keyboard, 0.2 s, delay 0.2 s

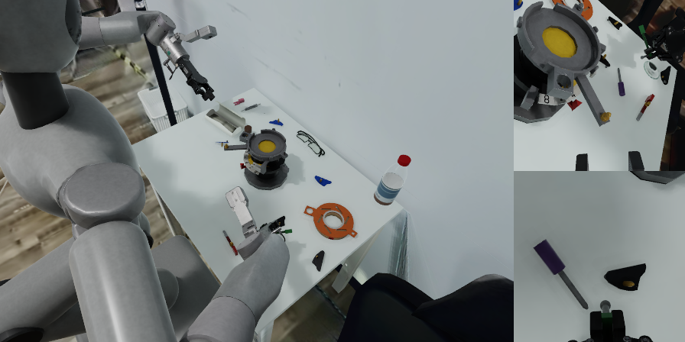R 25 783 425, 6 75 66, 82 -41 39, 7. L -153 622 803, 59 48 -65, -35 -57 -74, 28. Camera 878, 0 78 63, 100 0 0

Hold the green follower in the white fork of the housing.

R> a7 r11 w15 k1 q6 l3 x7 L> d19 r1 s21 k4 q1 j6 x1
